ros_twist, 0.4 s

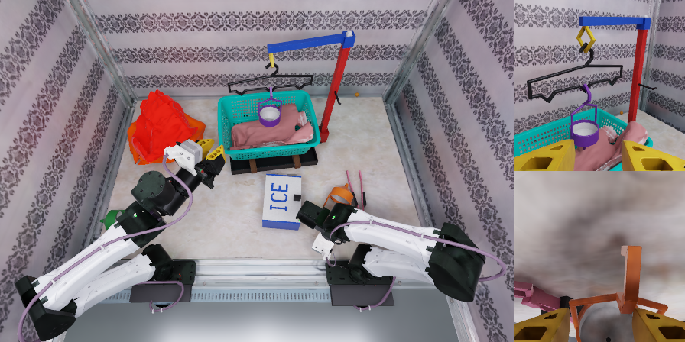R 150 -239 59, 43 -28 -86, 49 87 -4, 34. L 231 107 374, 81 -58 10, -58 -81 5, 26. Camera -164 -4 945, 50 2 -87, 0 -100 -2

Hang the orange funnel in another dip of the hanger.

right_twist: {linear: {x: 0.001, y: 0.001, z: 0.000}, angular: {x: 0.00, y: -0.01, z: 0.00}}
right_gripper: {position: 0.033}
left_twist: {linear: {x: 0.000, y: 0.000, z: 0.000}, angular: {x: 0.00, y: 0.00, z: 0.00}}
left_gripper: {position: 0.025}
